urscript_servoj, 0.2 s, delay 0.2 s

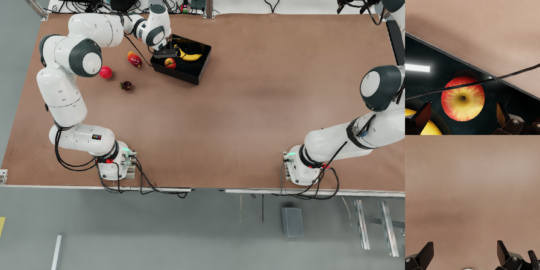R joints -1 -1 -4 -88 -1 84 -2, 526 -570 482, -7 -2 -100, -4 -100 2, 89. L joints -6 31 -22 -106 16 131 137, 564 251 91, -5 3 -100, -12 99 4, 90. Camera -206 13 1176, 27 2 -96, 3 -100 -1
servoj([-0.0184, -0.0204, -0.0705, -1.5413, -0.0142, 1.4611, -0.0389]) # right
rq_move(1) # right
servoj([-0.1107, 0.5339, -0.3889, -1.8486, 0.2800, 2.2795, 2.3840]) # left
rq_move(0) # left

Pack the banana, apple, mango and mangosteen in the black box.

servoj([-0.1192, 0.5983, -0.3789, -1.8325, 0.3077, 2.3268, 2.3592]) # left
